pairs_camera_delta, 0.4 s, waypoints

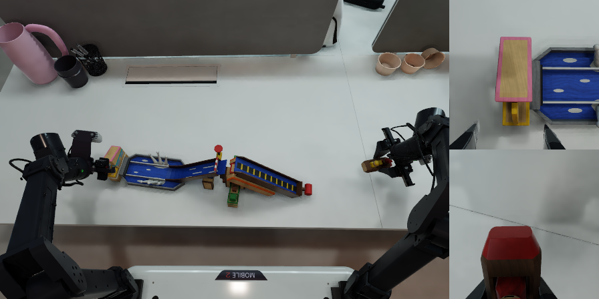R 466 44 842, -14 33 93, 21 93 -30, 38. L -372 47 832, 12 -4 99, 99 12 -12, 49. Camera 865, -4 -46 -89

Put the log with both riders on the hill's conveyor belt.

R: position x=-33 y=-7 z=-3 rotation rx=+5.2 ry=-9.1 rz=-17.8 grip=-38 | L: position x=+0 y=+0 z=+0 rotation rx=+0.0 ry=+0.0 rz=+0.1 grip=+1
